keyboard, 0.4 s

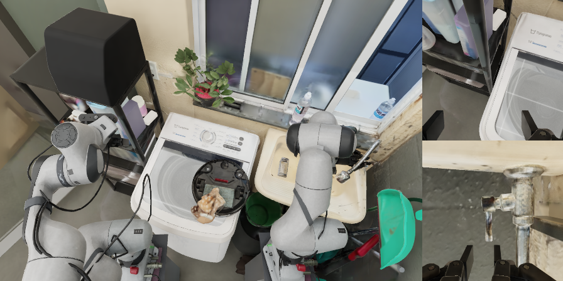R 817 1128 588, 99 8 -9, 9 2 100, 27. L -387 844 516, -1 88 47, 100 1 2, 88. Camera 1438, 0 85 53, 100 -1 0

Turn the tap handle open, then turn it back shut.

R> d4 f1 x1
